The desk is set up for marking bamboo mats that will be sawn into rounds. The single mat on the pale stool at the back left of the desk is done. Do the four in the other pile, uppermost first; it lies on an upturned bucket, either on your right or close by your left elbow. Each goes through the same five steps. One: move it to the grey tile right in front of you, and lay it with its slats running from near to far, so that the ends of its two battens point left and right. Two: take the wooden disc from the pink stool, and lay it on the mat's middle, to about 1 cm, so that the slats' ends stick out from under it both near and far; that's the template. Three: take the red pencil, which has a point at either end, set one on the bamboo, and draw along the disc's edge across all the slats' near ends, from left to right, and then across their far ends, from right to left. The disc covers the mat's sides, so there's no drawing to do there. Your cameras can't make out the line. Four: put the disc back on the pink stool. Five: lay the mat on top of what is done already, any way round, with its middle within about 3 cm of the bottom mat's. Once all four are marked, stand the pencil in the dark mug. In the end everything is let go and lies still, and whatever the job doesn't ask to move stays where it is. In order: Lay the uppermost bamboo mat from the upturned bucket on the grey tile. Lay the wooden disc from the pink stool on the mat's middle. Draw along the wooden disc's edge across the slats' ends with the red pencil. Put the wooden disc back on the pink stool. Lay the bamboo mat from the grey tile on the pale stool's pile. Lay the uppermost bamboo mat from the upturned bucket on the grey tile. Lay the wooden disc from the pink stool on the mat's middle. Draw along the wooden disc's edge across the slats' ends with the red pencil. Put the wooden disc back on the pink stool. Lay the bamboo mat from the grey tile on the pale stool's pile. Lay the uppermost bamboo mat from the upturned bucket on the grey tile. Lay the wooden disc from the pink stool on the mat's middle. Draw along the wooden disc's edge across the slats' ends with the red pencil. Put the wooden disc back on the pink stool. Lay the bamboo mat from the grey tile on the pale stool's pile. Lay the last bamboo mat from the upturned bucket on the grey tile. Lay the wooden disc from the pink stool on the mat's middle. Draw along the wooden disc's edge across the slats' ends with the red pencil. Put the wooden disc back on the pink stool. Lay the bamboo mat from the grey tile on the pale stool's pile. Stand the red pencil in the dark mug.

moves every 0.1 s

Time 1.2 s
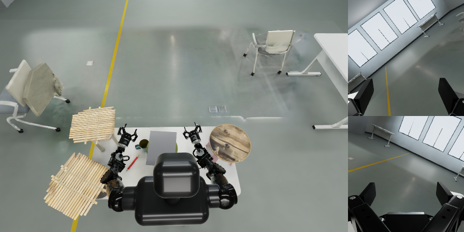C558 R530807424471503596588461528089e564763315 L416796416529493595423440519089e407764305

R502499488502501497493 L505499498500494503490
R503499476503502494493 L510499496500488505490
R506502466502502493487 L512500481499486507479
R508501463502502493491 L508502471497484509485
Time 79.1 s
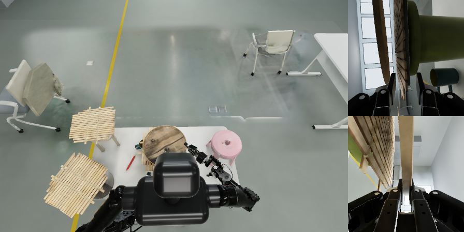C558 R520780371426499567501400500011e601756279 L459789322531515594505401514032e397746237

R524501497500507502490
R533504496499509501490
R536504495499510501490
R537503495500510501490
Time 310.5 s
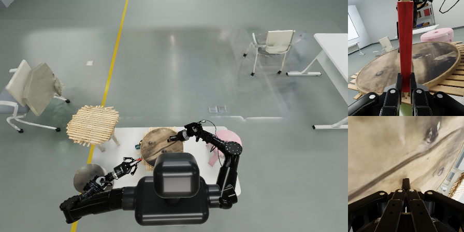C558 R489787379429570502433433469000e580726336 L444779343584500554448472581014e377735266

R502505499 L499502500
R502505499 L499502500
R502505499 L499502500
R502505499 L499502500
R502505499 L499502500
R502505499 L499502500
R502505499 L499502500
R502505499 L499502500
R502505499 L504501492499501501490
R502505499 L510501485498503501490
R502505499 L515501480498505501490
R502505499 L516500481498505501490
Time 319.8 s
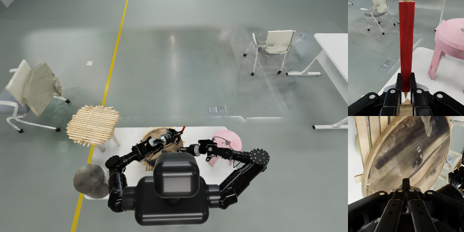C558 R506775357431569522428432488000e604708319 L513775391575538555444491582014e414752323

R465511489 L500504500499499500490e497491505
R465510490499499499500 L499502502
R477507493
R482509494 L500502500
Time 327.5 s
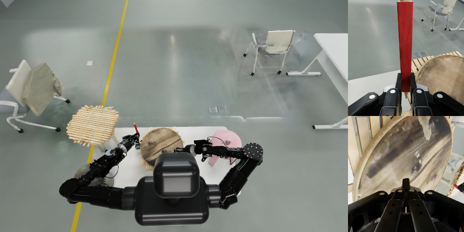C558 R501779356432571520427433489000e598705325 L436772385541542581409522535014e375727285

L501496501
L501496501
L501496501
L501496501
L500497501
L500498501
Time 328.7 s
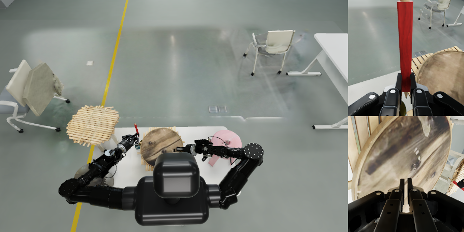C558 R502778358431569521428431490006e599705324 L435772385544542579411512543014e375726284

R504500504498502503500 L490512498506511514490
R503499504499502503500 L489512497507512514490
R504499504498502503500 L489511497507512513490
R504499504498501504505 L488512496506512514490
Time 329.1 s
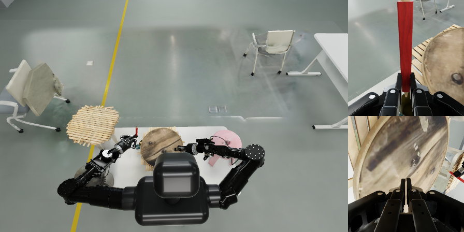C558 R503777359428567521431428493005e600706323 L432777383550543575420490559014e374724284

R504499505498502504505 L489512496505513514490
R504500504498502503506 L489512496505513513490
R503499503498502503500 L489511496506513513490
R503499504498502503500 L488512495506513513490
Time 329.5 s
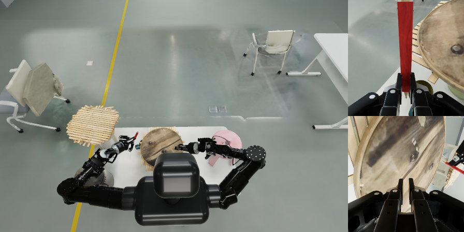C558 R504777361426564521434425496011e601706322 L429781381556548568437471572014e374723284

R503499504499501504500 L488511495505513513490
R504499504499501504505 L488512494505513513490
R505500503498502503505 L488511495505513512490
R504499504498502503505 L487512494504514512490
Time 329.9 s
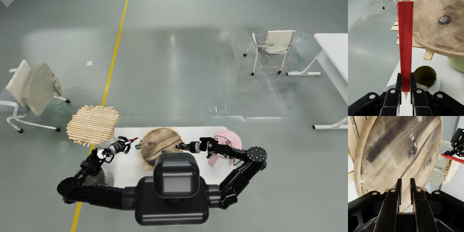C558 R505776363424561522437422498015e602707321 L425785378559553561456458579014e374722285

R503499503499502504500 L488511494504514513490
R504499504499502504500 L489511495504514512490
R505500504499501504500 L490512495504514512490
R505500504499501504505 L490512495504515512490
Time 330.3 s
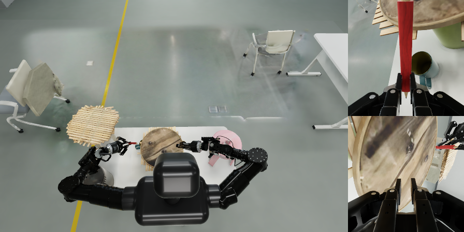C558 R506776365420556523443418500018e604708319 L420790375560562550486447583014e375723287

R505500503499502503505 L491512495504515511490
R504500502499502503506 L490512496504515511490e502496511
R504500503499501504500 L491513495503515512490e502495512
R505500503499501504500 L492507501505515512490
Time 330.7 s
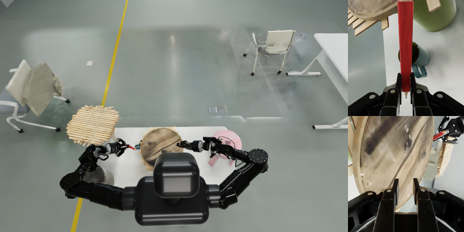C558 R507775366418552524447415502024e605709318 L417796372559570540514443581014e375723291

R505500503499502503500 L494510499504515511490
R505500502500502503500 L494514496502515511490
R504500502500501504500 L494514496502516511490
R505501503499502504506 L496514497502516511490e505496515
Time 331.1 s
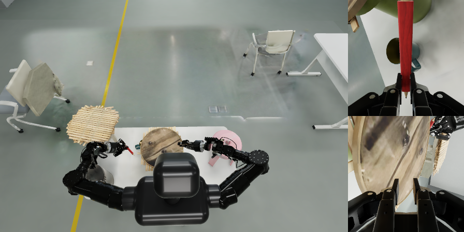C558 R509775367416548525451413503024e606710317 L415801370556577530538444574014e377724294

R505501502499502504506 L497516497502515511490e505494516
R505501502500501504505 L498511502504516511490
R505502502500501503500 L499514501504516511490
R505502502499502503500 L501518499503516511490
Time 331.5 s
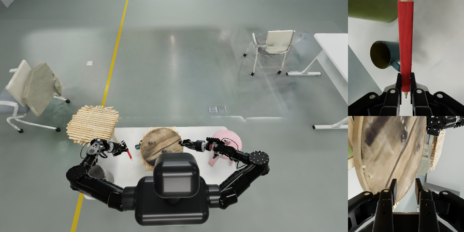C558 R510775369414543527456410504031e606711316 L413809368546586520565452558014e379724300

R505501501499502503500 L502519498503516511490
R505502502500502503500 L503520499504516510490
R505502502500501504500 L504521498504516510490e507502512
R505502502500502504500 L504523497504516510490e507502513
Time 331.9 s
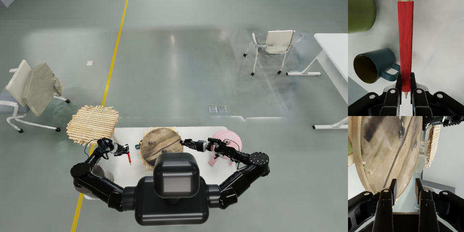C558 R512774370412538529461408504031e607713315 L413818367536592514583461539014e381726304

R505503500500502503500 L505519502505516509490
R505503500500502503500 L506521501505516509490
R505503501500502503500 L504523500505516509490
R505503502500502503500 L504524497505516509490
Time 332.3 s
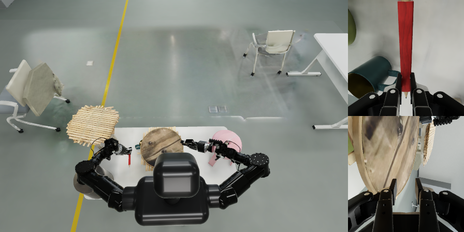C558 R513775370411534532466406504031e608714315 L414826367526595515595472515014e384729308

R505503502500502503500 L503525497505516509490
R505503501500502503500 L504525496505517508490
R504504500500502503500 L504525497505517508490
R504504500500502504500 L503525496505517508490
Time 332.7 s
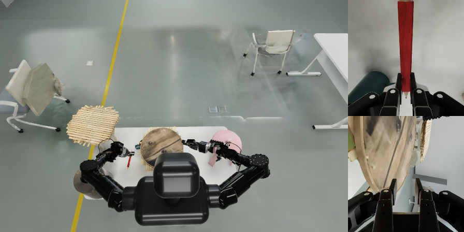C558 R515775371411529534470405504031e608716314 L415836366517597517598485490014e387733310

R504504500500502504500 L503525496505517507490
R504504500500502503500 L502525496504517507490
R504504500500502503500 L502525497504517507490
R503504500 L503524498504512505490
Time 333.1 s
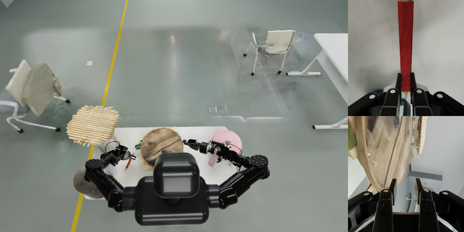C558 R517776372410525537475403504031e608718313 L415845366511597520594496466014e390737313

R502505499499501502500e503510494 L502521497502507503490
R501503499e503511493 L501518497501505502490
R502506497499501501500 L501514498501504501490
R501504498 L501509498
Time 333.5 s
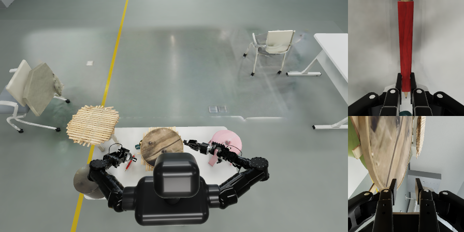C558 R517777372410523538476403504031e609721312 L416851365510597522592499460014e393741314

R501501500500501501500 L501507498
R501501500500502502500 L500508499
R501502500 L500509498
R500502500 L500509498
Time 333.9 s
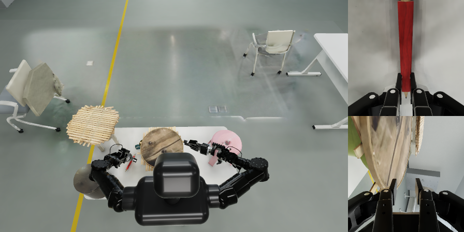C558 R518777372411522540478403504031e609722311 L416854365510597522592499460014e394743314

R500501500500501501500e502509494 L500507498
R501502500500502502500e502511492 L500504498499500501520
R503508497499502503500 L500502499500500501520
R502505498 L500501500500500500516
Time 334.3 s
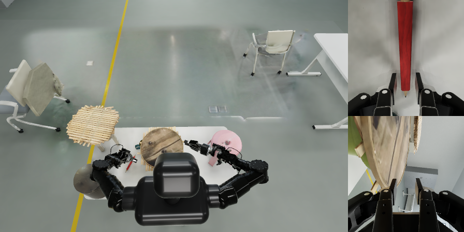C558 R519777372411519541480402504031e610724309 L415855365509597521592500460029e395744314

hold
hold
hold
hold
R501501500500502501500
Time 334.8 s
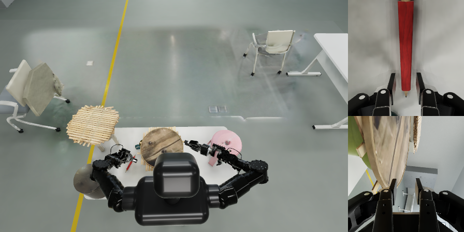C558 R519778372411519542481402504031e609725309 L416855365510597521592500460032e395744314

R502503500500503502500
R502504499500503503500
R502505500500503503500
R503505500500503502500 L499488497
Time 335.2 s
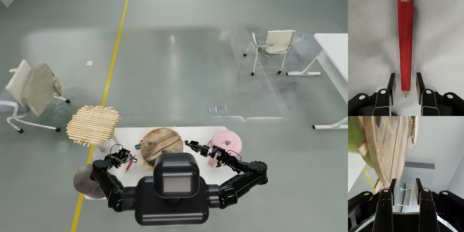C558 R520779373413515546485401504031e609727308 L416855364510597521592499460032e394743314

R503505500500503502500e501513490 L498477495
R502505500500503502500e501515488 L498469504501495494500
R503510496498503502500 L501468512501491489500
R502509497499503502500 L502469515501489486500
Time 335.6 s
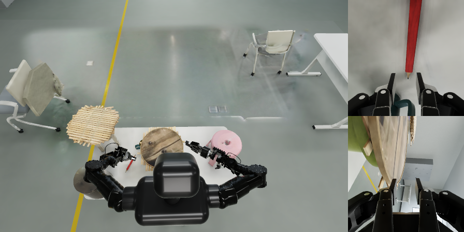C558 R521781373414513550488401504031e610731305 L417844366519596522594489467032e389737311

R502505500500504502500 L504471516501489484500
R502505499500503502500 L504473517501489484500
R502505499500503502500e500513489 L503473517501488484500
R502506499501504501500e499515487 L504473516501488484500
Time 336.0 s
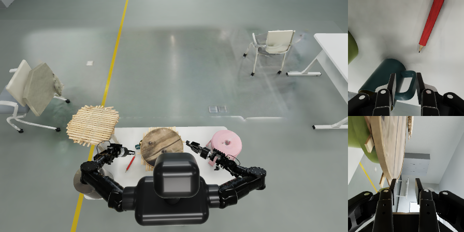C558 R522782373417509554490400502031e609735303 L420832373538588529592466482032e386734309

R501509495499504502500 L503474514501489484500
R500507496499503502500 L503474514501489484500
R500504499500503502500 L503475514501489484500
R501505499500503502500e497513489 L504475513501490483500
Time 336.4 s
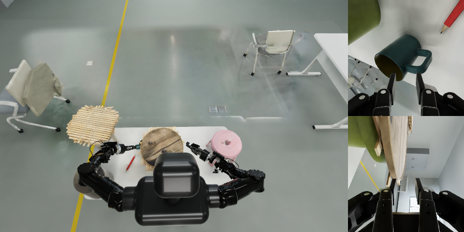C558 R523784373419507558493400502031e609738300 L423821379553576537583445494032e384733306

R501505499500503502500e497515486 L504475512500490483500
R500509495499503502500 L504475512500490483500
R499508496500503502500 L506475513501490483500
R499506498501504502500 L507476511501491483500
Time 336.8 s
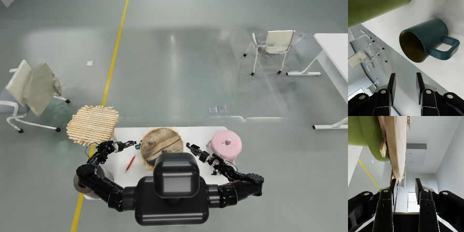C558 R523786372422505562496400502031e608743296 L425810385564561547567426504032e383734304

R499506498501504502500 L507476510501492482500
R499505497500503503500e494515486 L508477510501492482500
R499505497500503503500e494516483 L510478510501493481500
R499509495499503502500 L512478509502493481500e503516494
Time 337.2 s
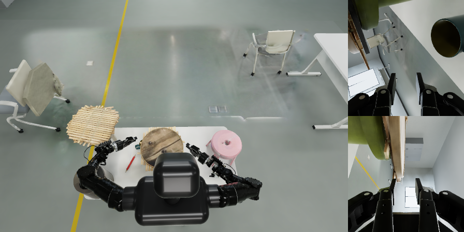C558 R523788371425501566499400501031e606748292 L429799390572540556544411507032e384737303

R499508496500502502500 L511480510502493482500e504517493
R500503499 L508492502499496489500
R499502499e495509488 L508493503500497491500
Re496509487 L509488505501497489500
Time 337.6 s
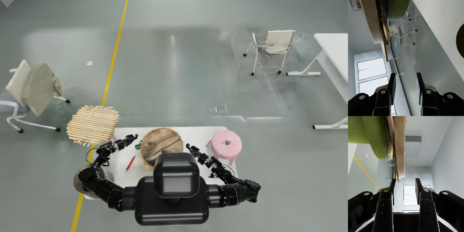C558 R523788371426500567500400499031e604751290 L432794392574526561527404508032e385742301

R499504497 L510489505501497489500
R499502498 L507493504501498492500e505513495
L506494503501498494500e505514494
Re496506491 L506499501499498495500
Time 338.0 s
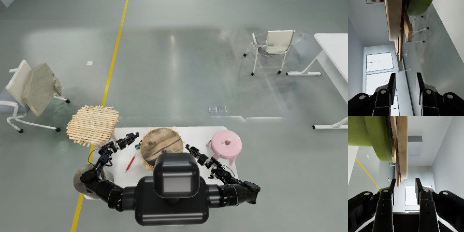C558 R523789371426500567500400500031e604752288 L434790394574517564517402507032e387746301

Re495507489 L507498500500499495500
R499503497 L507495502501499494500
L506495503501498494500
L505496503500498495500e506512495
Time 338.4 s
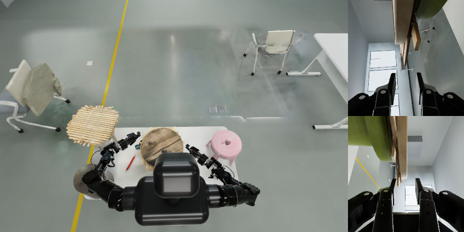C558 R523789371426500567500400500031e603753286 L436789395574511566509401506032e388748300

Re496505492 L503497501e504509495
Re496505492 L503502498
R499501498
hold
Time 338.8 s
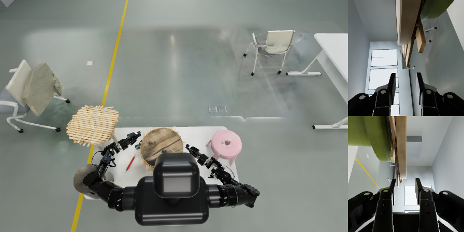C558 R522789370426500567501400500031e602754284 L437788395574510567508401506032e389750299

hold
hold
hold
hold
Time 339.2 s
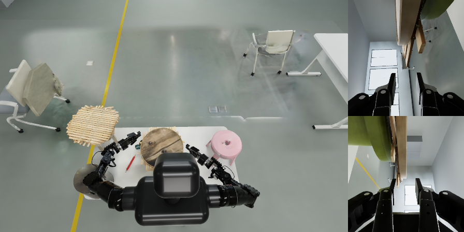C558 R523789371426500567500400500031e602755284 L437789395574510567508401507032e389750299

hold
hold
R494500500
R488500500
R485499501
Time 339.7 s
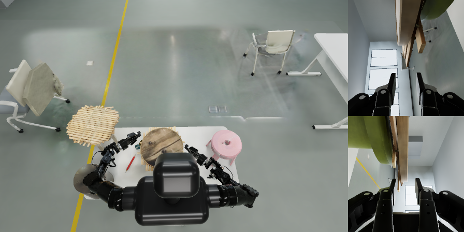C558 R520789370426501567500400501031e601756284 L437789395574510567508401507032e389750299

R485498501
R491498501501501500469e493508496
R497499500501501500469e495505495
R500500499500500501481
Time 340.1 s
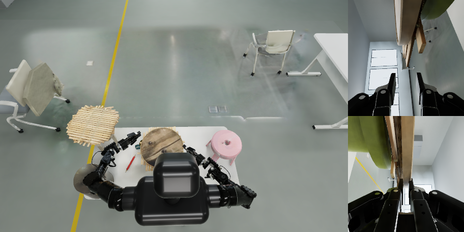C558 R517789370426500567500400500010e599758283 L437788395574510566508401507032e389750299

R500499500500500501491
R500499500500500500491
R500499501500500500491
R505499501
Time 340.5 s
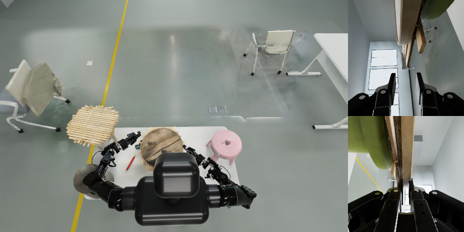C558 R517789370426500567500400500010e599758283 L437788395574510566508401507032e389750299

R510499501
R514499501
R514500500
R509500500500500500517e500500494
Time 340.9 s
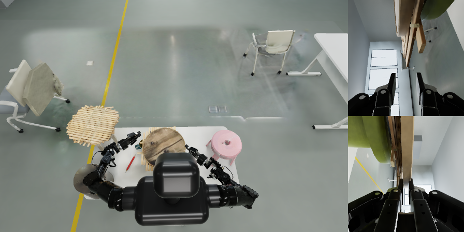C558 R521789371426500567500400500010e601756283 L437788395574510566508401507032e389750299

R504500500500500500517e498502495
R500502500500500500514
hold
hold
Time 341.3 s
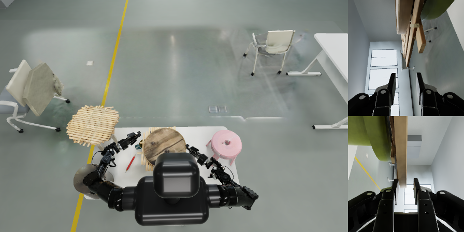C558 R522789371426499567500400500025e600757281 L437788395574510566508401507032e389750299

hold
hold
R492500499
R485500499
R489499500500500501474
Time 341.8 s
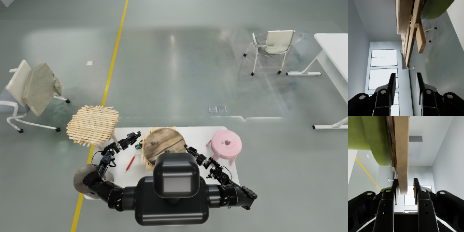C558 R519789370426500567500400500020e599758282 L437788395574510566508401507032e389750299

R496499501500500501474
R500499501500501500485
R500499501500501500490
R500499501500500500490
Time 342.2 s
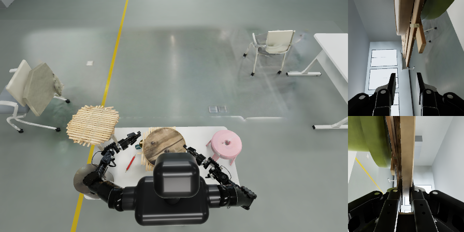C558 R518789370426500567500400500011e599758282 L437788395574510566508401507032e389750299

R501500500500500500490
R501491500
R501482500
R501476501
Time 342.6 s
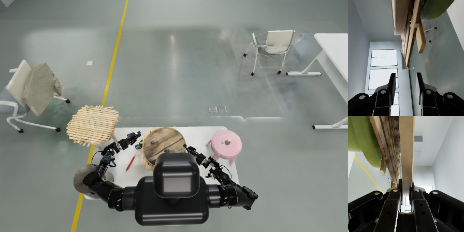C558 R518785370426501567500400501011e600757281 L437788395574510566508401507032e389750299

R501477500e505495494
R501486500e502498495
R500495498
hold
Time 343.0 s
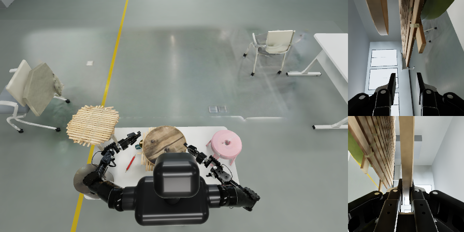C558 R518781371426500567500400500011e601756280 L437788395574510566508401507032e389750299

hold
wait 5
R512500499500503501490
R524500498500507502490
R533502497500510502490
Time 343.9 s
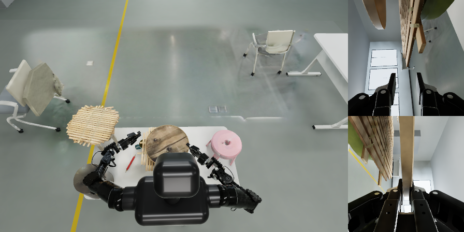C558 R524780370430498572502400500011e603754277 L437788395574510566508401507032e389750299

R536502496500510502490
R537502496500510501490
R538502496500511501490
R537502495500511501490e498495475
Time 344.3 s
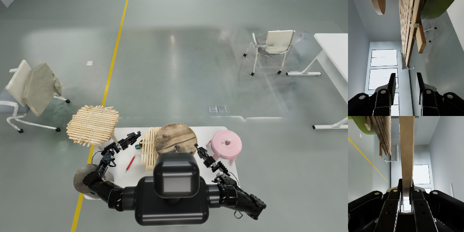C558 R540780369442497581504400499011e605751269 L437788395574510566508401507032e389750299

R537502494500510500490e496496474
R535503493499510500490
R535503493499511500490
R536501494500511500490
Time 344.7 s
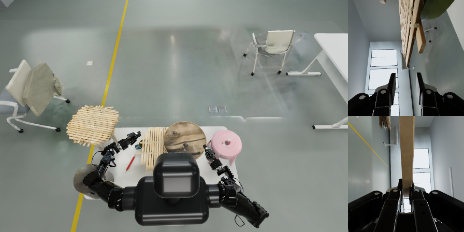C558 R555781367455497589505400499011e604748261 L437788395574510566508401507032e389750299

R536501493500511500490e493497478
R537502493500511499490e489499476
R536504492499511500490
R535504491499511500490
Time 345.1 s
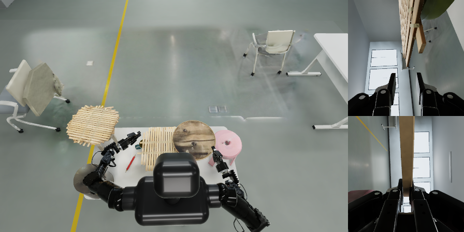C558 R570781365469497595504400498011e601747253 L437788395574510566508401507032e389750299

R537502492499511500490
R537503492499511500490e484503480
R537502492500511500490e480507480
R536506490499512501490
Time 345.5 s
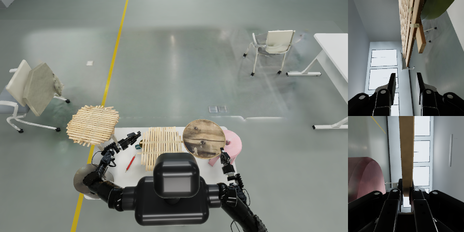C558 R585781362483497599503400498011e597747246 L437788395574510566508401507032e389750299

R535506491499511501490
R536504491500511500490e484507489
R537505491500511500490e481510490
R536509491499511501490
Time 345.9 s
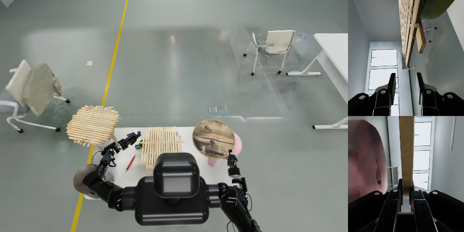C558 R598782360496497600503400497011e593748243 L437788395574510566508401507032e389750299

R535509491499510500490
R536508492500510499490e486510497
R536508492499511499490e484512498
R534510492499511500490
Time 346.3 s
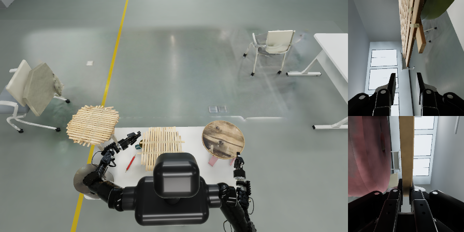C558 R614786356512499599502400499011e588752242 L437788395574510566508401507032e389750299

R534509492499510499490
R528514494499507499490
R518520497499505499490e488517510
R507520500e484519510
